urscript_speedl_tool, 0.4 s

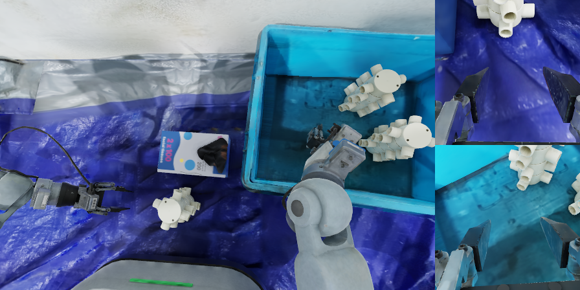R 237 616 114, 37 74 57, 83 1 -55, 53. L -367 699 -82, 73 67 -14, -19 0 -98, 53. Camera 791, -11 99 13, 99 11 0

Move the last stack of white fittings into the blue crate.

speedl(in_tool([-0.063, -0.042, -0.285, 0.72, 0.02, -0.75]), a=5) # right
rq_move(122) # right
speedl(in_tool([-0.006, 0.003, -0.012, 0.00, 0.00, 0.00]), a=5) # left
rq_move(121) # left
